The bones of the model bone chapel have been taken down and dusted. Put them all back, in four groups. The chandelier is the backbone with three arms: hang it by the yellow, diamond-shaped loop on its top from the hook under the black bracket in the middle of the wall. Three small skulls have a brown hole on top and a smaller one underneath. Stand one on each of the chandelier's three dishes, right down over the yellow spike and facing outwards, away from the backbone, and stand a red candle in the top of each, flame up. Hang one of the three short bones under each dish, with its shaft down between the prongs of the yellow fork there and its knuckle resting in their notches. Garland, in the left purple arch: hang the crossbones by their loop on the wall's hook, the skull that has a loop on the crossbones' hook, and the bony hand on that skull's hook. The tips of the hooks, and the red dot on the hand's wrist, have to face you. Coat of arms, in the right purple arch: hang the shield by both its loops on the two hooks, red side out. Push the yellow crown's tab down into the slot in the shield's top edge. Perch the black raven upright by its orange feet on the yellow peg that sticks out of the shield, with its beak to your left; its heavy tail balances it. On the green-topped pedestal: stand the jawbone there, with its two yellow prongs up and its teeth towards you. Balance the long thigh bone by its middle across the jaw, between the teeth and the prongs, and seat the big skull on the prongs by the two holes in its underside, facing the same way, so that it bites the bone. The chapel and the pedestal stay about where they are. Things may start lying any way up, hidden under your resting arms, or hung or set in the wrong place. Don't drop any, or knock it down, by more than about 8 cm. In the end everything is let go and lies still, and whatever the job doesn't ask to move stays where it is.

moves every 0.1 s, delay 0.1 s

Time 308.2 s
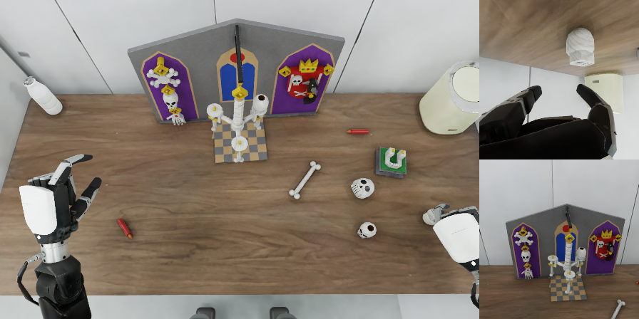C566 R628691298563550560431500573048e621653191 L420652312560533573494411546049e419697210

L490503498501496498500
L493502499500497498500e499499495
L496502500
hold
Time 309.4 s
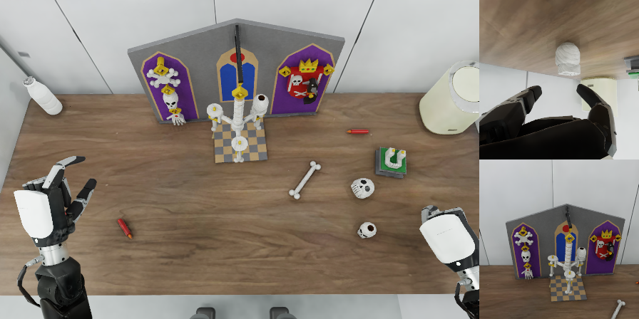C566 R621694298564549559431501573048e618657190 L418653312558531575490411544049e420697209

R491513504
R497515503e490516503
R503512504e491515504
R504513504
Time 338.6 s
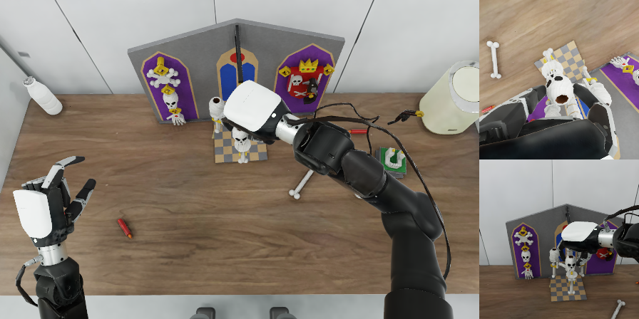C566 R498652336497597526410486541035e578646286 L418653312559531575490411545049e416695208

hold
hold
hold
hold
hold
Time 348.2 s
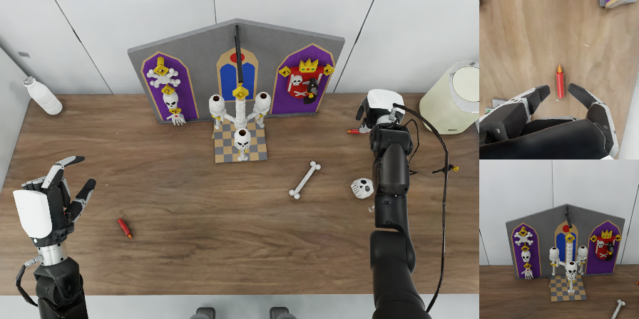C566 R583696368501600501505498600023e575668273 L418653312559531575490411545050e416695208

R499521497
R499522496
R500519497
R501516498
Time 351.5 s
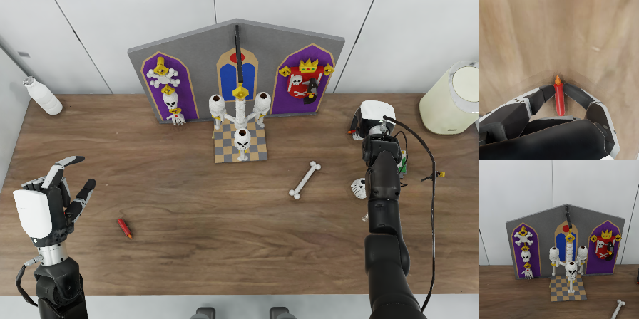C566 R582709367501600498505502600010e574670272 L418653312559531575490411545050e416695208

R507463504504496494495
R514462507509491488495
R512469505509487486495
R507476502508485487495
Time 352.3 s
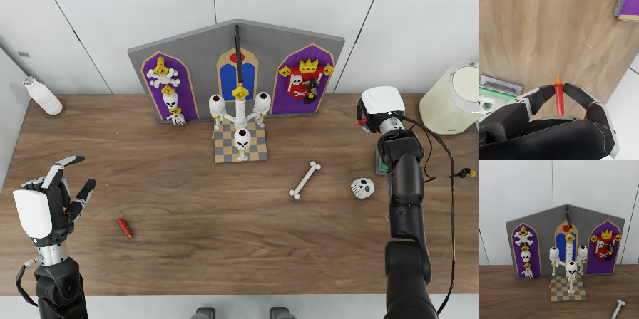C566 R580690366514598515470489595009e584669268 L418653312559531575490411545050e416695208

R482484497504488503495e519492495
R481481496505490505495e520490495
R475475494505488507495
R467468492506485511495
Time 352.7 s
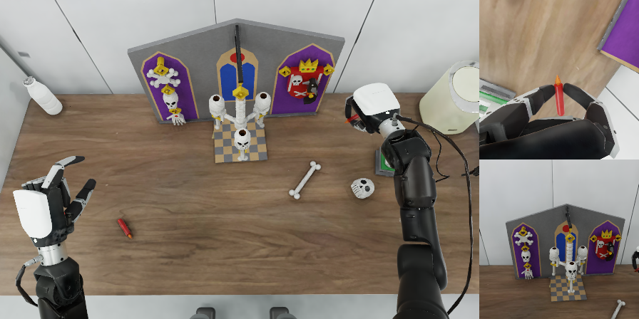C566 R570684364501598521455481587009e589667267 L418653312559531575490411545050e416695208

R464465491506485513495
R466461491506487515495e514489500
R468458491506489516495e516486500
R474458490505490514495
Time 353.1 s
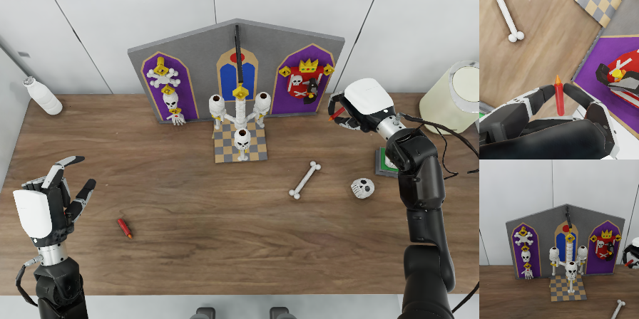C566 R556671360475594525445465576009e592665266 L418653312559531575490411545050e416695208

R472457489505490515495
R472452489505490516495
R473449489505491517495e505490504
R475447489506491518495e506489504
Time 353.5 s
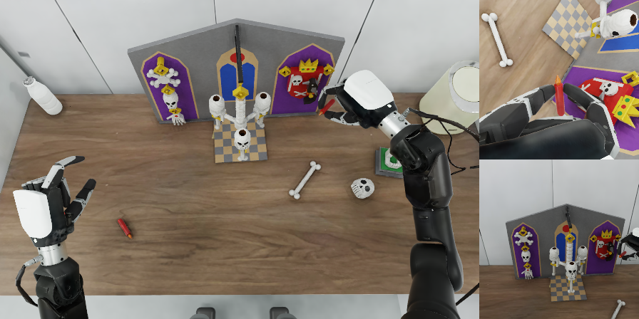C566 R545655355451584523446449567009e594663267 L418653312559531575490411545050e416695208

R480447489505493517495
R483448489504493518495
R483445489504493519495
R486443490504494520495
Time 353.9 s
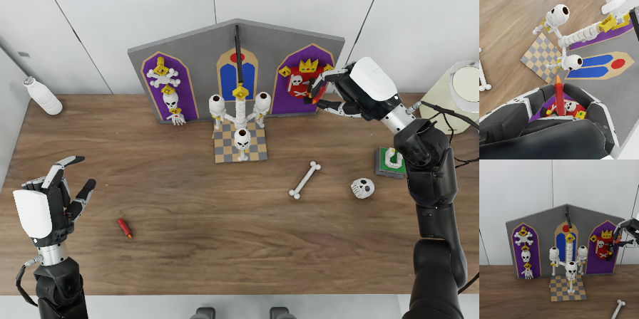C566 R538637350430568520453434559009e594661268 L418653312559531575490411545050e416695208

R488444489503495520495e494496508
R490444489503495520495e494496508
R493445490502495520495
R496445490502495520495
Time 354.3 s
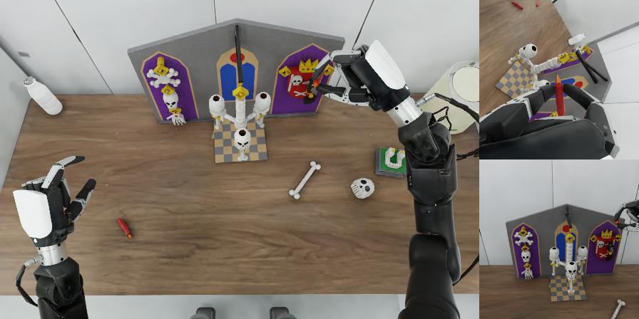C566 R534618346413546515469423555009e591660271 L418653312559531575490411545050e416695208

R498446490501495520495
R501447491500496521495
R502448493500496521495
R504451494499496521495
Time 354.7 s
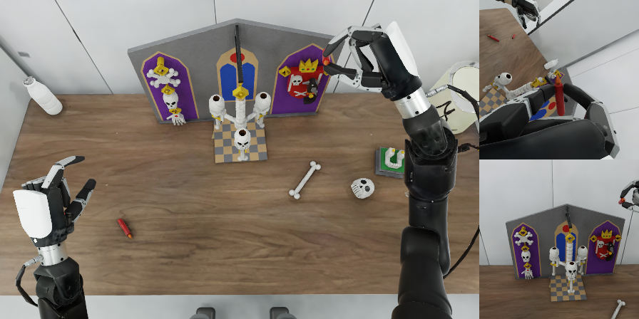C566 R535600343403521510488417555009e586660275 L418653312559531575490411545050e416695208

R506453495498496521495
R507456497497497521495
R508459499496497521495
R507464502494497520495
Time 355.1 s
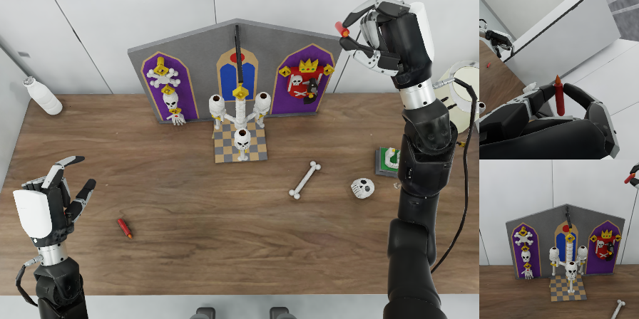C566 R538585343400494505508420560009e580659278 L418653312559531575490411545050e416695208

R507468504493497519495
R505474507491497518495
R503479510489497517495
R498488514487497515495e490496506
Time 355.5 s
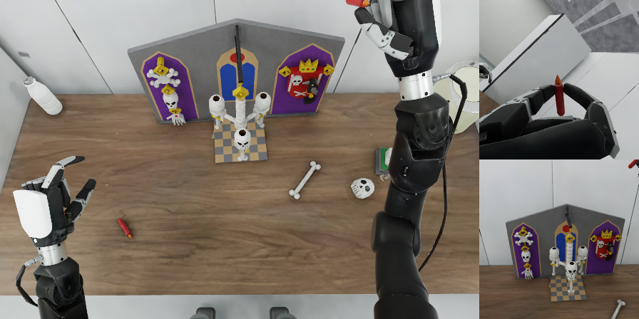C566 R541576347405470504524433570009e574658281 L418653312559531575490411545050e416695208

R495494516486497514495e494496505
R489507519484499509495
R484516521482499506495
R479525519483499501495e527489497
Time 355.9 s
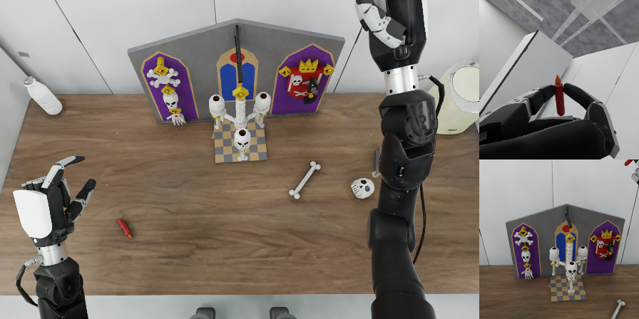C566 R539578354412454509532456584009e574657282 L418653312559531575490411545050e416695208

R480529517484500497495e525488497
R482527513487500496495
R481527509489500495495
R480528507489500495495
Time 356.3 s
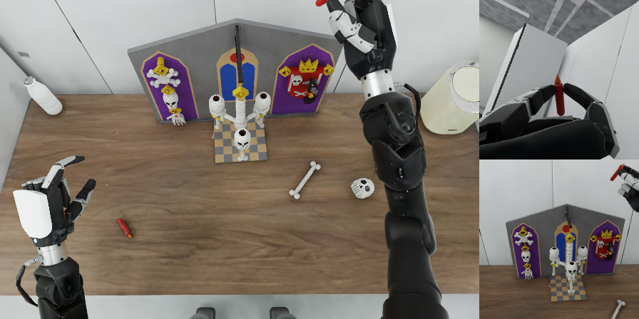C566 R533589361411458517531472591009e580654281 L418653312559531575490411545050e416695208

R479530507489500495495
R486518504493500496496
R486519502494500495496e511489500
R485524502493500493496e511489500
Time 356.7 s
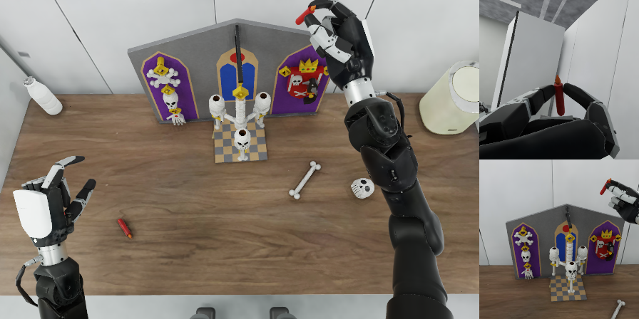C566 R527598363409464522529483594009e583652281 L418653312559531575490411545050e416695208

R482531503491499491496
R487520502494499495496
R488521500495500494496
R487527500494500493496e507491501
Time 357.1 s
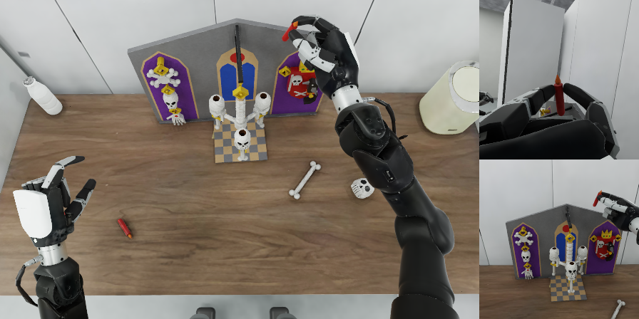C566 R522608364407473525528489595009e585650281 L418653312559531575490411545050e416695208

R483534499492499491496e507489501
R488522499495499493496
R490520498496500494496
R489526497495500492496
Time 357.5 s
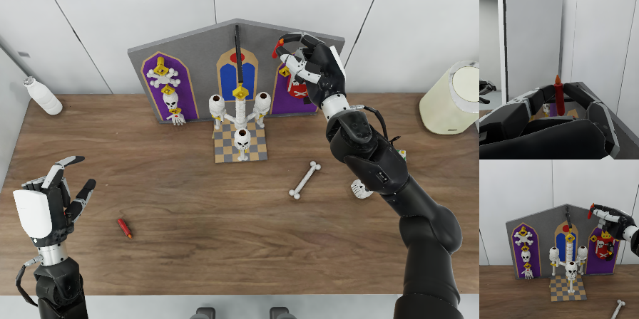C566 R517619364405483526527495596009e587648281 L418653312559531575490411545050e416695208

R487534496493499491496e506489502
R489525496495498493496e507485503
R494519498498500494496
R496518498498500494496
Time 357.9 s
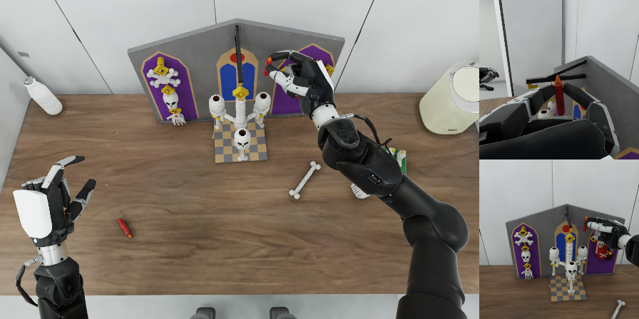C566 R513629363403493525525500597009e588646282 L418653312559531575490411545051e416695208

R495520498498500495496e504490502
R495520498497500495496e505487503
R498516499499500496496
R500510500
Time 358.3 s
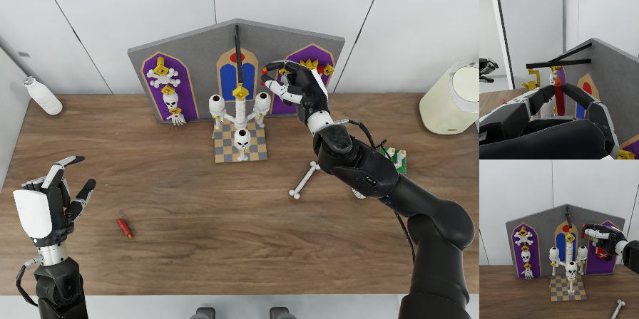C566 R511637362403499524524503597009e589644282 L418653312559531575490411545051e416695208

R501508500
R500508500e504488502
R500510499e505485503
R501510500
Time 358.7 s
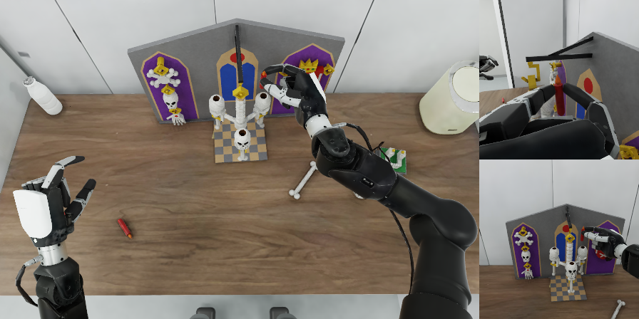C566 R511641362403499524524503597009e589643282 L418653312559531575490411545051e416695208

R502506501
R502503501
R501502501e502493502
Re501492502
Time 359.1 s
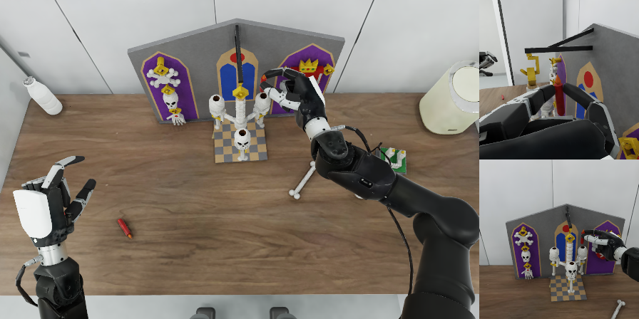C566 R511642362403499524524502597009e590641282 L418653312559531575490411545051e416695208

hold
R501497501
R501498500
R501498500
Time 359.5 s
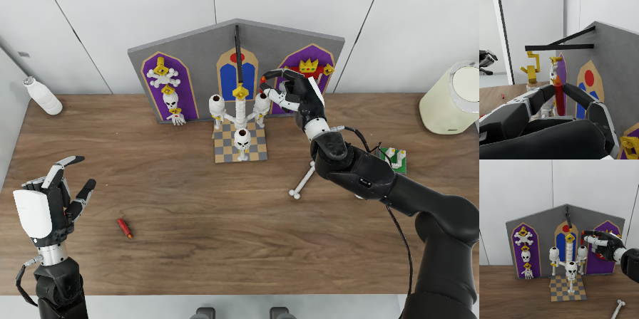C566 R511643362403499524524502597009e590640283 L418653312559531575490411545051e416695208

hold
hold
hold
hold
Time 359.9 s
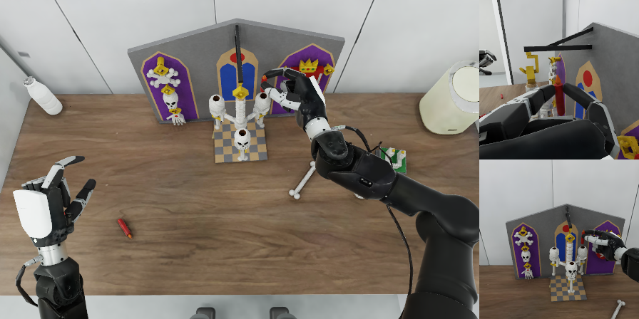C566 R512642362403499525525501597009e590639283 L418653312559531575490411545051e416695208

hold
R501502499498500500496
R501504499496500500496
R500503499
Re501494501
Re501495501
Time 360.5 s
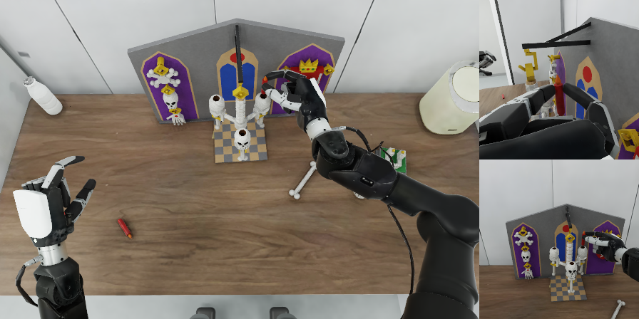C566 R512644362403500525525505597009e591639283 L418653312559531575490411545051e416695208

hold
hold
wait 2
R501504499
R501508499
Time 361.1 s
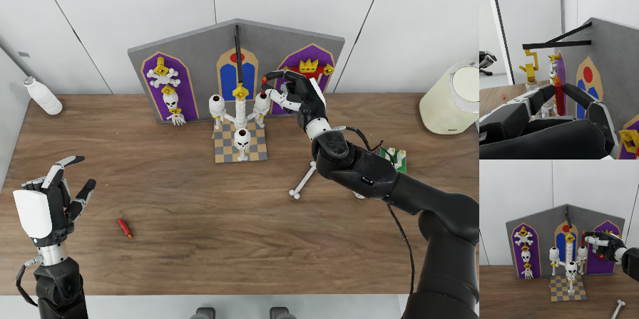C566 R512643362403500525525505597009e591638283 L418653312559531575490411545051e416695208

R501510499
R500512499
R500511499e499500500
R499509499e499498501
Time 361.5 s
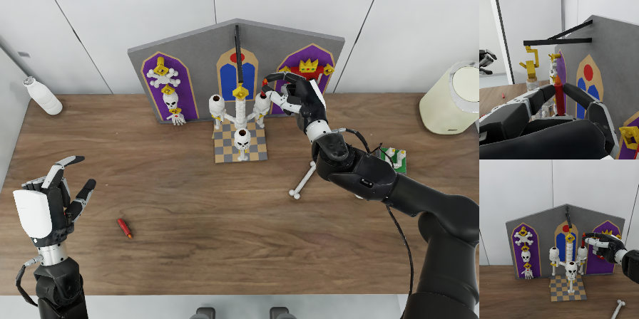C566 R512645361403499525525504597009e591639282 L418653312559531575490411545051e416695208

R499510500498500500496
R499508501
R499505501
R498504500
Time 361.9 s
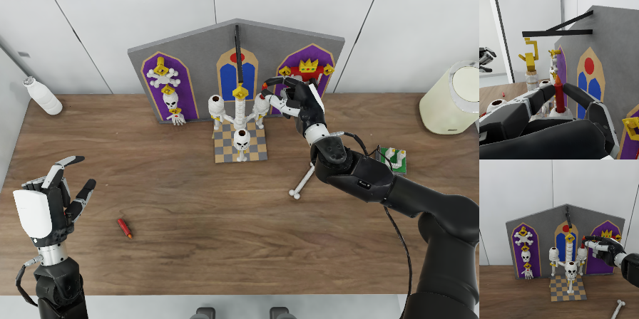C566 R512648362403500525525505597009e591639282 L418653312559531575490411545051e416695208

R498503500
R499502500
R499502500
R499502500
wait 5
R500500500500500500528 L501506497496502504469
R500500500500500500528 L501512494492504507469
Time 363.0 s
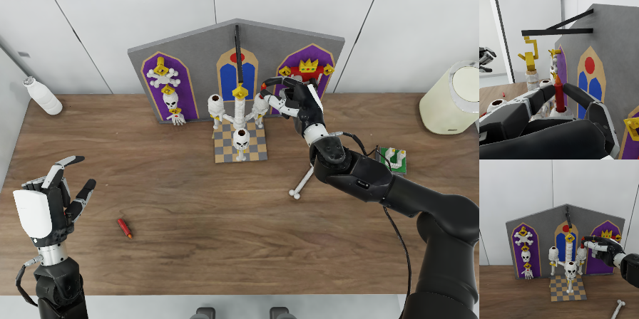C566 R512648362403500525525506597011e591639282 L418654312559532574491412546042e414695207

R508501495500500500516 L501519491488506510486
R517502490500499500505 L501521490486506511500
R527504486 L502522490485507512500
R531506485 L503522491485507512500
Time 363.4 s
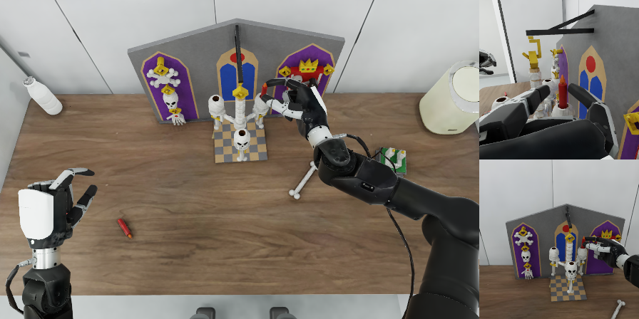C566 R516649359403499524524506597024e595639280 L418661309559552562506421560023e407690203

R533510483505502496500 L502521492486507511500
R534513480510503492500 L503519492487506510500
R527515483508503493500 L502514494491505508500
R528516483508504492500 L503515494490505508500
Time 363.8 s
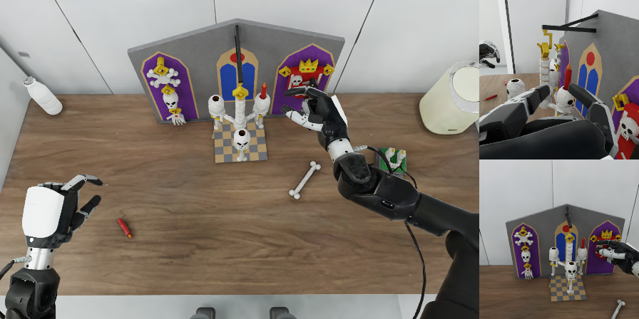C566 R527652353404504527526494596024e603640273 L419668306555568548521433571023e398685201

R531513481511505490500 L503519493487506510500
R523510486507504493500 L503513495491505507500
R525511486506506492500 L502512495491505507500
R528508483511506489500 L503517494488506509500
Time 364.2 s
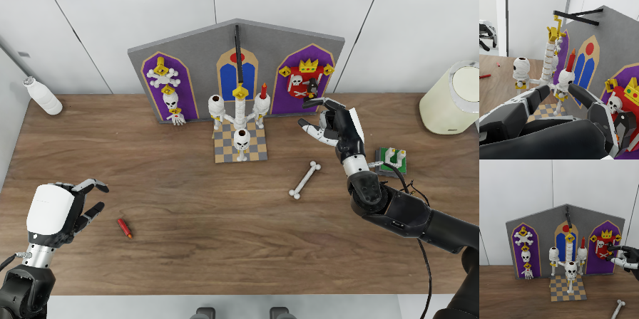C566 R535654348406511533530477593024e609642266 L420674304551579535531446578023e392680201

R534507480512508488500e519509472 L503522492486507511500
R538509480510509487500e519510470 L503521493486508512500
R537508479509510487500 L502522493486508512500
R537504479510510487500 L501521493486507512500
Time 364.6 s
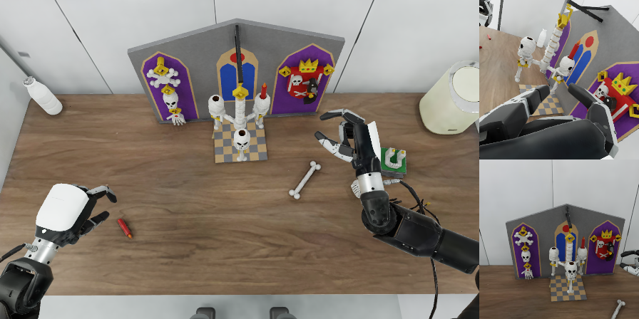C566 R547656340413521545533456584024e615644257 L421683300541590513546467583023e386674204

R535502479510510486500 L500521493486507511500
R534501478510510486500e515509467 L500521493486507511500
R532501478509510485500e514511464 L500520493486506511500
R533501477508511486500 L500518493487506511500
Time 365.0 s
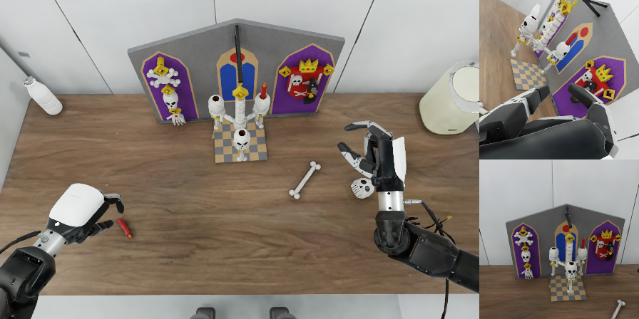C566 R558655332424529559531437571024e620644248 L422692297528596492556491582023e381669210

R533498476508511486500 L499514495490505510500
R530495476509509485500 L499511497492504508500
R526494476509509485500e510502467 L499506499495502504500
R524495478507509486500e508506466 L499502501
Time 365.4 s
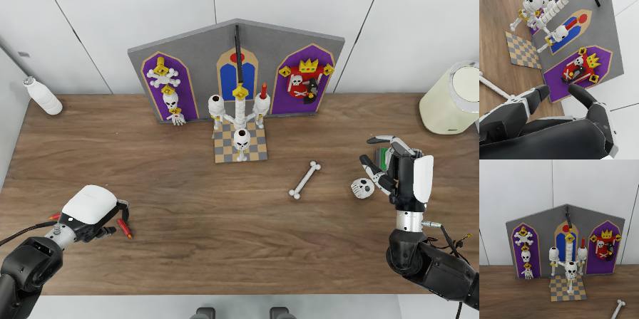C566 R568652323439534571524422558024e624644238 L422696295518596479561506579023e379667215

R518497484504507491500 L498500501
R515498486503505493500
R512495487504505492500
R512494488505505493500e502505480
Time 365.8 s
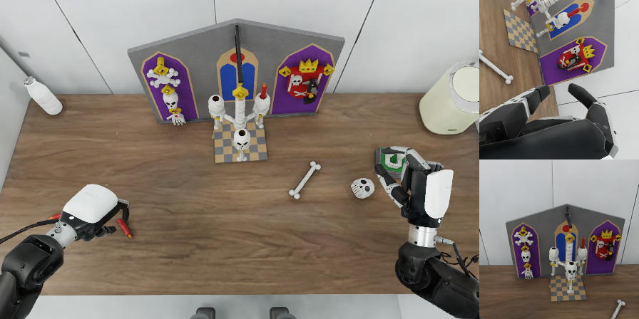C566 R574651318449537578518416552024e626646229 L422696295517596479561506579023e379666216

R510495490504504494500e501507480
R508499493502503497500
R506499494501502497500
R505497494502502496500
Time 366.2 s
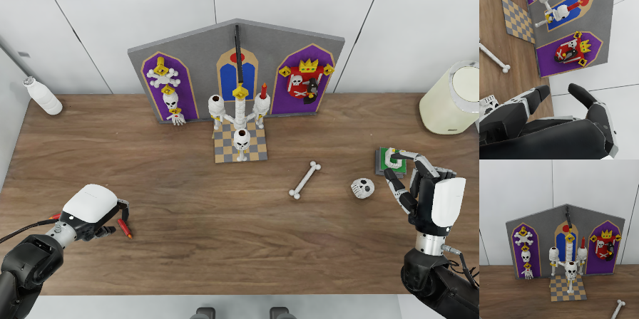C566 R576650315454537581515414548024e626647224 L422696295517596479561506579023e379666216

R505495493503502496500e498509484
R505494493503503496500e497512481
R506497494501503498500
R504500496
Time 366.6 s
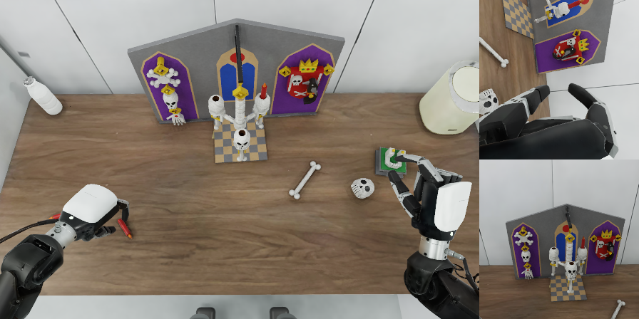C566 R578648313458537583512412545024e626649220 L421696295517596479561506579023e379666216

R502499498e499504494
R501498499e499504496
R501498499
hold
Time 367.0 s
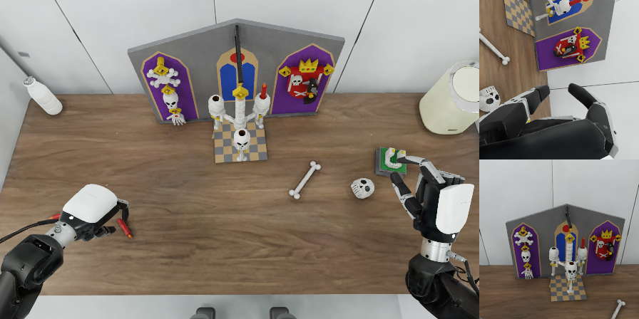C566 R578649313458537583511412545024e625650219 L421696295517596479561506579023e379666216

hold
hold
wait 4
L502510498
L503518496
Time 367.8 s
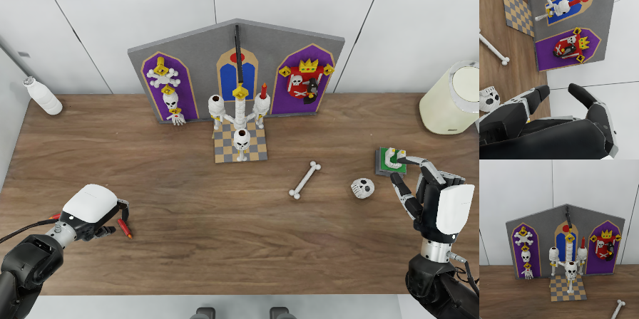C566 R578648313458537583511411545024e625650218 L421697295516597479561507579023e379667216

L504517496
L506517494
L505514496
L504514496
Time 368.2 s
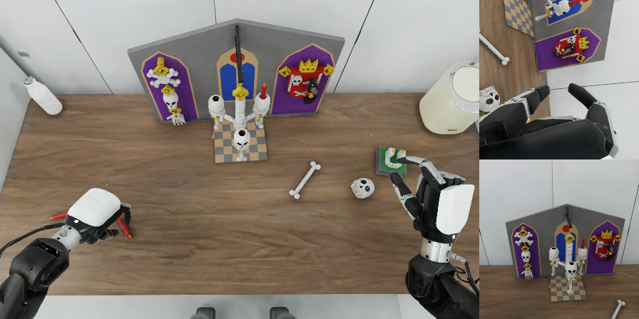C566 R578648313458537583511411545024e625650218 L422702294516597479561507579023e381669214

L504512496
L504510497
L504508498
L504508498
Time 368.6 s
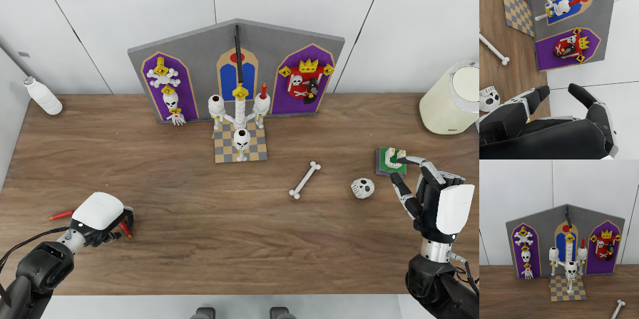C566 R578648313458537583511411545024e625650218 L422706293516596479561507579023e382670212

L503508498
L503508497
L503505498
L503502499
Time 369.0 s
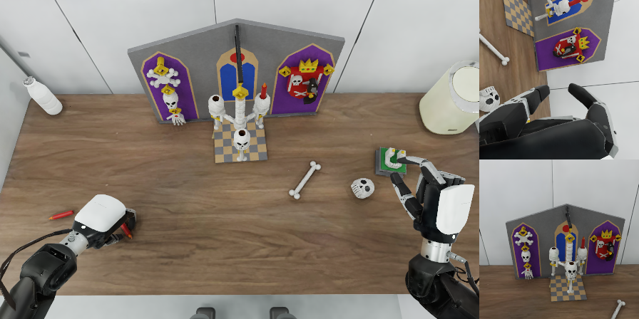C566 R578648313458537583511411545024e625650218 L422708293516596479561507579023e383671211

L503501499
L503501499
L502502499
L502501499
L502501499
L501501499
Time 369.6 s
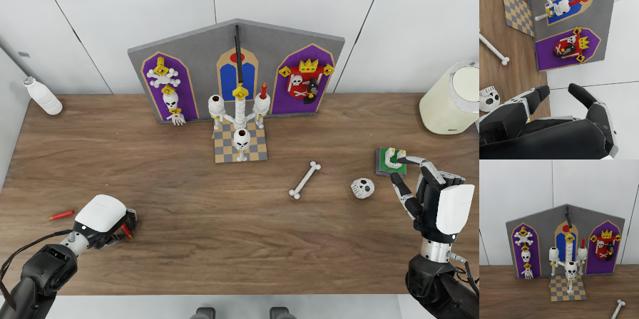C566 R578648313458537583511411545024e625650218 L423708293517596480561506579023e383672211

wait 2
L501501499500501500477
L500501499500501500477
hold
L498500501
